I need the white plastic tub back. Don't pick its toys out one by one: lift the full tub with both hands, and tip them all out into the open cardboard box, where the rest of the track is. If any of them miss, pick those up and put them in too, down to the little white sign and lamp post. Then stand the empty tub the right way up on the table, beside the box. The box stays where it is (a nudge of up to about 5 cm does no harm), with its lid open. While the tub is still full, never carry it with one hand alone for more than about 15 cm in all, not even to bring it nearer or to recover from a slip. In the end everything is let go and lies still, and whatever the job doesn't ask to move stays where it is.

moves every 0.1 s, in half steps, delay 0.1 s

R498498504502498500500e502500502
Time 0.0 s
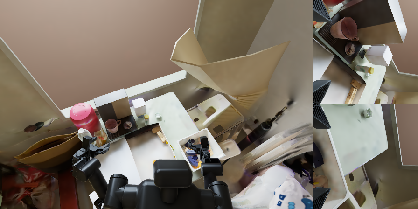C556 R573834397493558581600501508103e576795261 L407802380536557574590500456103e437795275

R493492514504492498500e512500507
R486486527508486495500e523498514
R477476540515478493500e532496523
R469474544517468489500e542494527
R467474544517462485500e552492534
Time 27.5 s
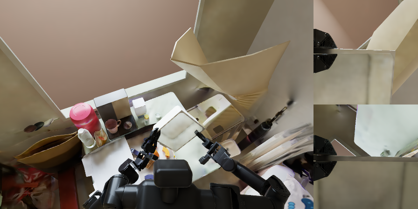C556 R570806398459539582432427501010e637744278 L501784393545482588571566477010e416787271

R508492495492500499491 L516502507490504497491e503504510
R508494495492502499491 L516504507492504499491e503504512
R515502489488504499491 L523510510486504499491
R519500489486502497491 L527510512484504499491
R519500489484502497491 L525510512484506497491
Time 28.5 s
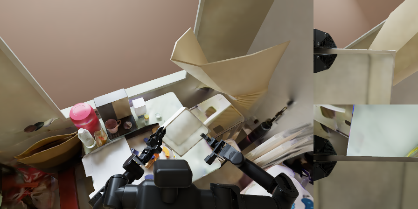C556 R580810393466561572430432524010e640733278 L511790398551504586571555456010e422791276

R511500493490502499491 L517508507490504499491
R510500495490502499491 L519508507490504499491
R513506489486504501491 L523516508484506499491
R513504489486504501491 L523516510484506499491
R515504489486504501491 L523514510484506499491
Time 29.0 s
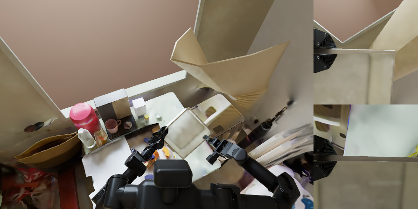C556 R584812389470570565431437536010e640732278 L515795400554515582569548446010e426792280

R511502493490502501491 L520510505490504499491
R508502495490502501491 L520510505490504501491
R511508489488504501491 L522516506486506501491
R511506491488504501491 L521516508486506501491
R513508489486504501491 L523518508484506501491
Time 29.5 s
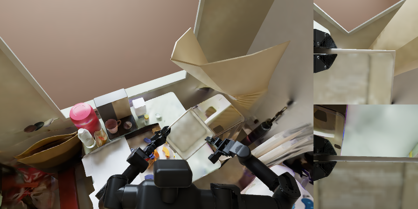C556 R588815386472578556433442546010e640731279 L520799402558525578566541437010e430793286

R511504493490504501491 L519514507488504501491
R508504495490504503491 L519514507490504501491
R511508491488504503491 L522520506486504501491
R511508491488504503491 L521520508484506501491
R511508491486504503491 L521518508486506501491e507494539
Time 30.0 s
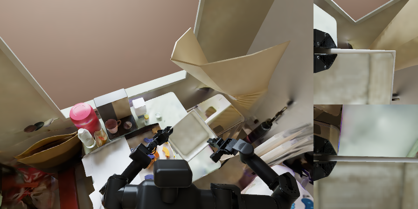C556 R592818382473584547436448556010e640733279 L525804403560536571563533430010e434794292

R509508493488504503491 L519516507488504501491e503494536
R506508494490504503491 L519514507490504503491
R509510491488504503491 L520518505488506503491
R509512489488504503491 L522520504486506501491
R509512491488504503491 L520522504486506501491
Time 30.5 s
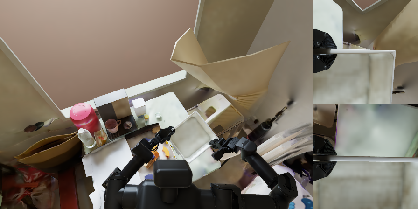C556 R596822379473589537439454565010e639735281 L530809404562545564559525424010e437793300

R511514489488504503491 L522522504486506503491
R506508494494504504491 L516512503492504501491
R506508496494504502491 L514514503492502501491
R507512490490504503491 L516522501490504501491e502490530
R509516491488504503491 L520524502488504501491e501486534
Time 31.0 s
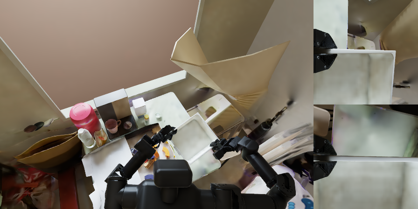C556 R599825376473592530442460571010e638738282 L534814405564552556557518420010e440791306

R507516490490504503491 L518522503490504503491
R507516490490504503491 L518524503488504503491
R507514490490504503491 L518524501488506503491
R505514492490504503491 L516524503490504501491
R505516492492502503491 L516526501490504501491
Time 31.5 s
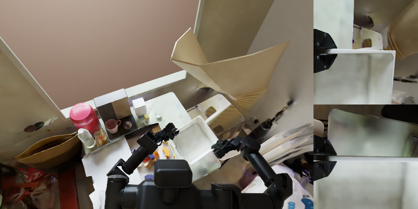C556 R601829373472594521446466577010e637741284 L538820405564559548553511416010e442789313

R505518492492502503491 L516528499490504501491e502488526
R505518492492504503491 L516526501490504501491e500486528
R502516494492504503491 L512524503492504503491
R505516492492504503491 L514526501492504501491
R507518492492502503491 L516528499490504501491
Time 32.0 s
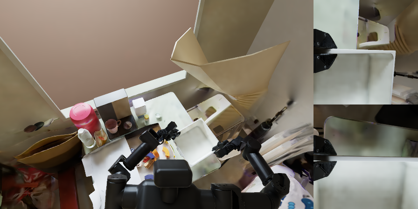C556 R604834370471595514449472581010e636744286 L541826405565564541550504414010e444786318

R502514494492502501491 L512522499492502501491
R502512498494502502491 L510520501494502502491
R504516496496502502491 L512526499494502500491e498488520
R504520494494504502491 L512530499494504500491e498486522
R500520494494504502491 L510528501494504502491
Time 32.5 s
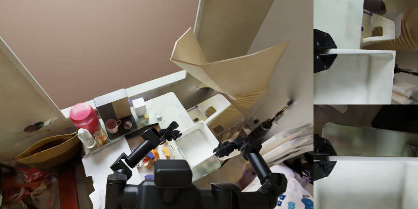C556 R606839368470595508451477584010e634747288 L544832405565567535549499413010e447784322

R502518496494502502491 L510528499494502502491
R504518496494502502491 L514530499494502502491
R504518496496502502491 L512530499492504501491e509486519
R502516496496502502491 L510526499494504502491e504484520
R500518498496502502491 L508526501496502500491
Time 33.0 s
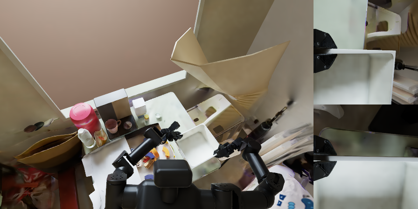C556 R608844366470595504453482586010e632751290 L547839405565570530546494412010e449782325

R500520498 L508530499496502500491
R502522496498502502491 L510532497494502500491
R502522498496502502491 L510530499
R502522498496502500491 L510530501496502500491e509488517
R500520498498502500491 L508528501e507484519
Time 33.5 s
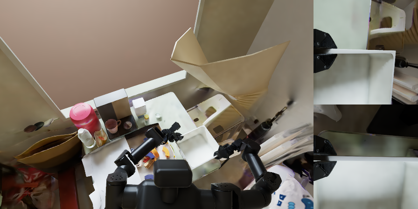C556 R609849365470595501455485588010e631754292 L550846404566570526545491411010e452781327

R498518498498502502491 L506524502498504502491
R496514500 L504518500
R498512502 L504516500
R498512502500502500491 L504520500
R498514500 L502522498498502498491
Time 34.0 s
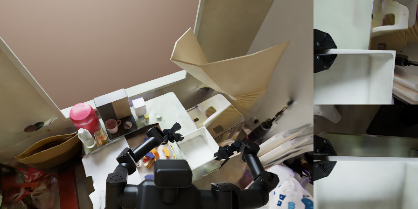C556 R610853364470595500456486589010e629756293 L551851405566571524543490410010e454778330

R496514500 L502520498e503490510
R496514500 L502518498e503490512
R496512502 L500514500
R496510500 L500514500
R496508500500502500491 L502514498
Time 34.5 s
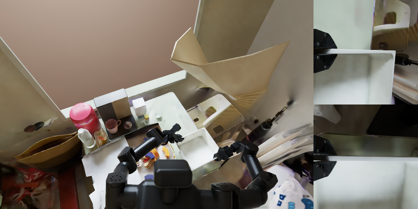C556 R611857364470595500457487589010e628757294 L552855405567570523543489410010e455777331

R496508502 L502512500498502500491
R496508502 L500512498e505490508
R496506502 L500508498
R496504502 L500508500
R496506502 L500510500
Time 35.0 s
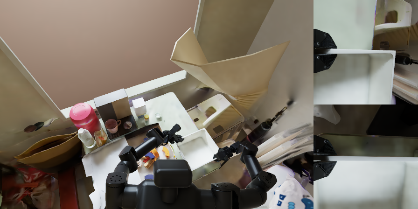C556 R611859363470595499457487590010e627758294 L552857405567571522542488410010e457776332

R496508502 L500512498
R496508502 L500514498
R496508500 L500516498
R494510500500500500491 L498516496e505492508
R494510500 L496516496e505492508
